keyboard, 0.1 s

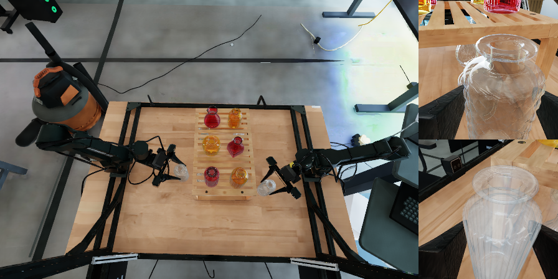R 238 796 150, -80 36 -48, -50 2 86, 54. L -121 802 215, 92 22 -31, -32 -1 -95, 56. Camera 927, 0 91 42, 100 0 0

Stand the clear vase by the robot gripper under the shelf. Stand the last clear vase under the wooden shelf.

R> a1 w5 x15 L> f1 w4 x15
